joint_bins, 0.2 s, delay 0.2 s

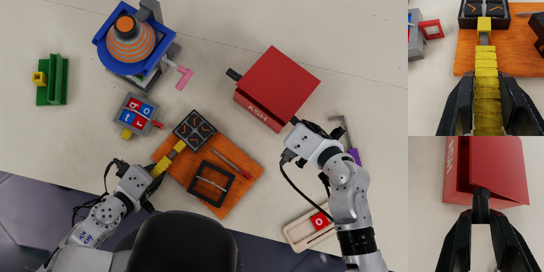R joints -30 -64 17 -8 13 22 38, 341 -176 81, 64 45 -63, 77 -39 50, 17. L joints 19 29 -14 -43 -17 34 2, 200 96 22, 77 -41 -50, -48 -88 -1, 20. Camera 85 -28 911, 23 5 -97, 21 -98 0

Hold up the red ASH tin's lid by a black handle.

109 126 129 141 129 130 142 21 128 128 128 128 128 128 128 19
